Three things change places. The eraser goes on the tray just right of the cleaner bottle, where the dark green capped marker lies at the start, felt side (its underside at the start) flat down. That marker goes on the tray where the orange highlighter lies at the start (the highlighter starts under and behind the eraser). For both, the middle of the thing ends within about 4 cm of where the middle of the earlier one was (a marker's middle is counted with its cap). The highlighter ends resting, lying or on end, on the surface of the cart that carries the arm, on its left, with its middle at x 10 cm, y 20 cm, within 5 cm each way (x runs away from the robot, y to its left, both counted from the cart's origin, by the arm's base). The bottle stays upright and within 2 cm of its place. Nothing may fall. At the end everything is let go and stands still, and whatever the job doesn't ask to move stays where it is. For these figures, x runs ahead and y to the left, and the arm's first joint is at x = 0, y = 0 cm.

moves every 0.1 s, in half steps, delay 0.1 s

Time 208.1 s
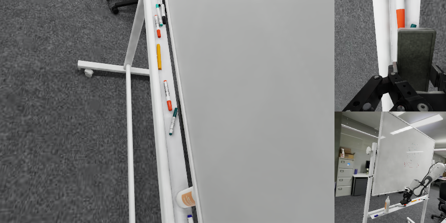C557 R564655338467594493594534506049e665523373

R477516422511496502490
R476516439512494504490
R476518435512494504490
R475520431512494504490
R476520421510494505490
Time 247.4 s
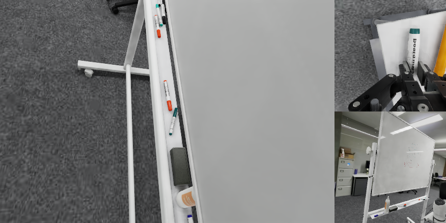C557 R678677337501597524505476597018e688516382

R499498503498500501483
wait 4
R497478495
R497458488
R489422486
R482392483
R486404485
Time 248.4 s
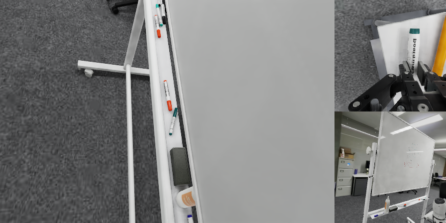C557 R677673336501597524507476597018e691515385

R495428489
R505458497
R511480502500498493490
R513490506502498492490
R512492504502498492490
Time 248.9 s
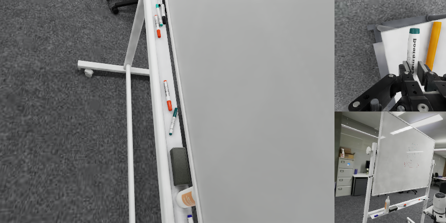C557 R674664334497597523507477597018e698514396

R512492504502498492490
R513492501502498492490
R513492501502498492490
R513492501502498492490
R513492501502498492490
R513492501502498492490
R510492501500498493490
R506492498
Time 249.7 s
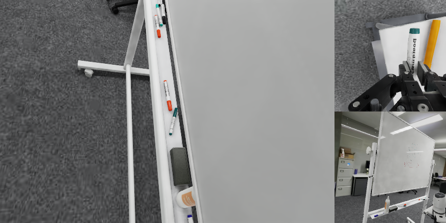C557 R675664335500597524505476597018e698514396

R502492496
R501492497
R501492497
R501492497
R501492497
R501492497
R500492496
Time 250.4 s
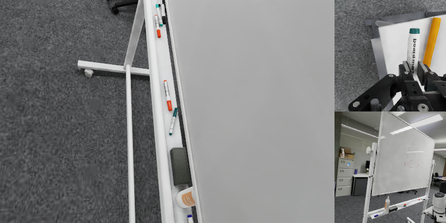C557 R676664335501597524504476597018e698514396

R498494497
R499496498
hold
hold
hold
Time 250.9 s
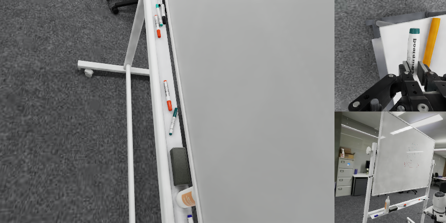C557 R675663335501597523505477597018e698514397

hold
R493502497500504500490e497500495
R477502486496510498490e491500486
R449500471491522496490e481500474
R407502454483534496490e467500462
R359504445476546496490e449502449
R313508448470556498490e427504437
R273516463468566499490e403506429
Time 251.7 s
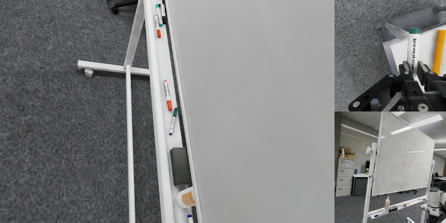C557 R663660329505599514521486597018e696514396

R237522491468572501490e378510430
R206528532468580506490e357516439
R284534532479558504490e377516452
R272536573480560510490e374520466
R258534615482566516490e372524481
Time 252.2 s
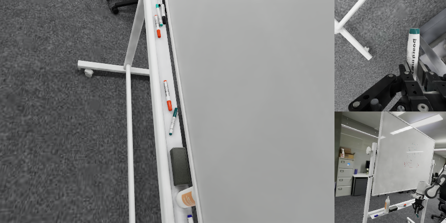C557 R616657333501600491560506579018e683514391

R313532597487552513490e397522487
R292530655489558516490e390526506
R289530702491564520490e384530526
R340532658495550518490e402526524
R342534699496554517490e397530539
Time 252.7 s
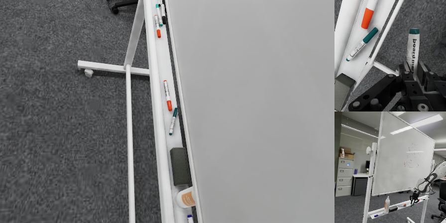C557 R579656359484598484583521551018e670516392

R361536718497558518490e400534551
R371534742499560522490e404536561
R410536684500542514490e420532550
R434538672502538511490e428532550
R450536638501532509490e438530544
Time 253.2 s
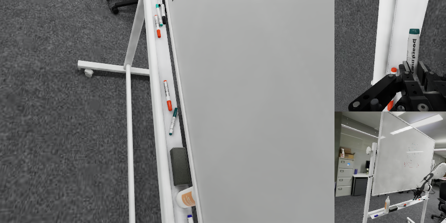C557 R557655400469595492592532521018e660519400

R461534607501526509490e447526536
R474534568500518504490e455522526
R484536534501510502490
R487536513
R489536505
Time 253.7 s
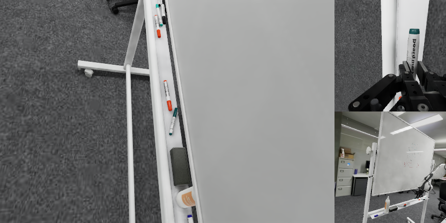C557 R553655416464593496593536511018e656521405

R489536505
R489536505
R489536505
R489536505
R490534504
R494530502
R497520499
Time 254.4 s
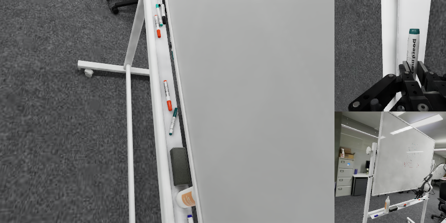C557 R552658417464593497593536510018e654522405

R499510498
R501504497
R502502496
R503502498
R503502498
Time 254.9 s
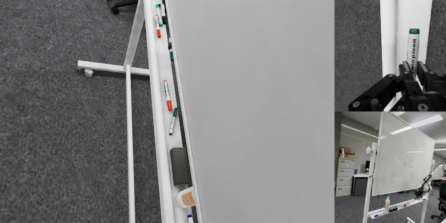C557 R551660417464593497593536509018e652523406

R504502500
R506502501
R506502501
R506502501
R506502501
R506502501
R496520500
R488536500
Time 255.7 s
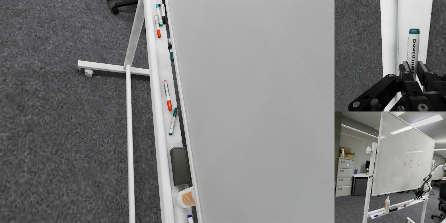C557 R551660416464593497593536509018e652523406

R482546502
R477548501
R476536503
R478528502
R481522503
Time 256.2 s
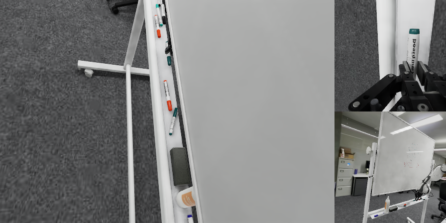C557 R549667416465593497593536509018e646526407

R482518502
R487514501
R488514503
R488516503
R489514502
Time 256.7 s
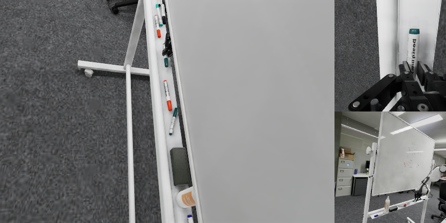C557 R547670416464593497593536509018e643529408

R489514502
R490510504
R492506503
R493502504
R495500503
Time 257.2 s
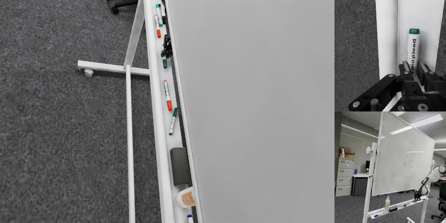C557 R547672415465593497593536509018e641530408

R495500503
R495500503
R495500503
R495500503
R495500503
R498500504
R498502504
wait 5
R501500502500498500514
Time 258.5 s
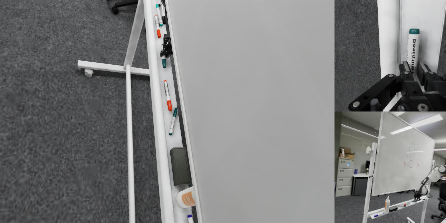C557 R546672416464593497593536509018e641530408

R500500500500498500512
R500500500500498500511
hold
hold
hold
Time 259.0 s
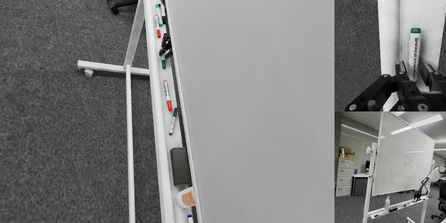C557 R546671416464593497593536508029e641530409

hold
hold
hold
hold
hold
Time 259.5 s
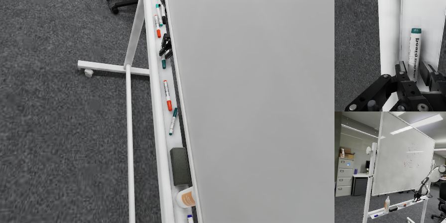C557 R546672416464593497593536509029e641530409

hold
R510476501
R520450502
R545410504500500500540
R574372505500500500540
R610352506499500498540
R605378502499500498540
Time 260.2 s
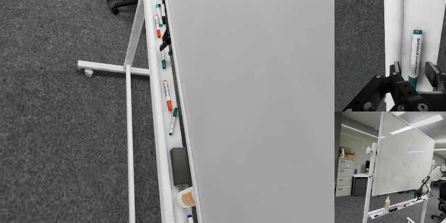C557 R547664417463593497592537510051e647527408

R623382500499500498536
R597422496499502498523
R572452495498502497510
R548474493
R533488493
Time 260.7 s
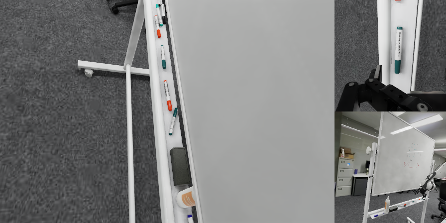C557 R560648418463593498592537511094e667517403

R525492494
R522490493
R520490494
R519490493
R519490493
R519490493
R519490493
R520490494
R517488494
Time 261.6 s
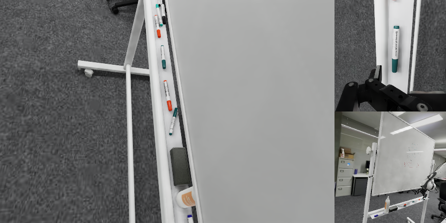C557 R561648418464593497593536510094e668516402

R516486495
R512486497
R512488497
R510490496
R510490496
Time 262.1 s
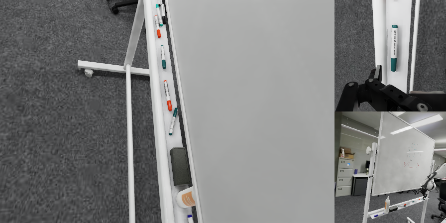C557 R562648418464593497593536510094e669516402

R510490496
R510490496
R510490496
R510490496
R510490496
R508492497
R506494498
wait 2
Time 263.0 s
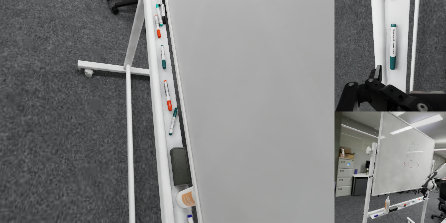C557 R563646418464593497593536509094e671516401

hold
hold
hold
hold
hold
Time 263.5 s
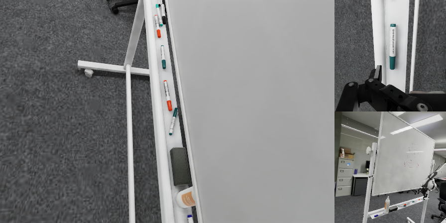C557 R564646418464593497593536509094e671516401

hold
hold
hold
hold
hold
